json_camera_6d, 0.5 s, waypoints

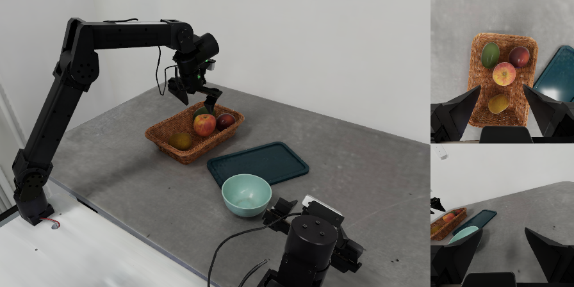R 192 143 592, 42 -29 86, 84 49 -24, 87. L -52 -114 950, 14 61 78, 83 35 -43, 87. Camera 585, -1 -82 -58
{"right": {"position": [0.192, 0.143, 0.592], "rotation": [0.346, -0.824, -0.449, 0.839, 0.486, -0.245], "gripper": 0.087}, "left": {"position": [-0.052, -0.114, 0.950], "rotation": [0.533, -0.708, 0.464, 0.835, 0.349, -0.426], "gripper": 0.087}}

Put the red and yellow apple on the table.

{"right": {"position": [0.192, 0.143, 0.592], "rotation": [0.346, -0.824, -0.449, 0.839, 0.486, -0.245], "gripper": 0.087}, "left": {"position": [-0.035, -0.060, 1.011], "rotation": [0.516, -0.694, 0.503, 0.827, 0.250, -0.503], "gripper": 0.087}}
